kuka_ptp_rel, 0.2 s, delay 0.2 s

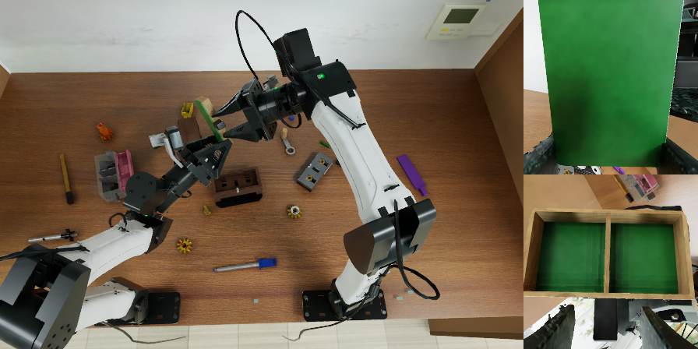R joints 20 100 108 -66 -57 67, 316 23 347, -3 88 -47, -50 -42 -76, 42. L joints -25 77 22 68 24 -47, 314 35 282, 65 -73 21, -65 -39 65, 58. Camera -46 -36 878, 43 -2 -90, -2 -100 2

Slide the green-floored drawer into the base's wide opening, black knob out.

R: PTP_REL {A1 0.01, A2 -0.32, A3 -0.26, A4 0.12, A5 0.29, A6 0.37}
R: GRIP(40.6)
L: GRIP(18.5)
